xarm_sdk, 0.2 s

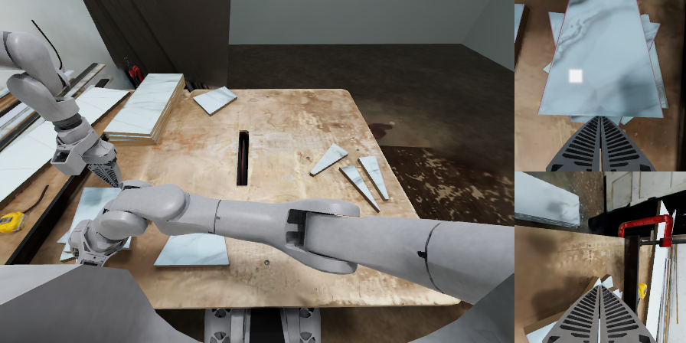R 85 484 81, 1 71 -70, -1 70 71, 0. L 314 492 86, -2 0 -100, 0 100 0, 0. Base. Head 0 48. Camera -107 24 635, 66 0 -75, 0 -100 0
right.set_servo_cartesian([85.3, 483.6, 80.5, 134.7, 0.8, 179.9])
right.set_gripper_position(0)
left.set_servo_cartesian([314.5, 491.8, 85.7, 179.9, -1.4, -180.0])
left.set_gripper_position(0)
base.move(0.0, 0.0, 0.0)
head.move(0.0, 48.5)

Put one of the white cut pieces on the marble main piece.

right.set_servo_cartesian([101.0, 480.5, 79.6, 135.1, 1.8, 178.4])
left.set_servo_cartesian([296.7, 491.9, 82.5, 179.8, -3.9, -179.9])
head.move(0.0, 48.4)
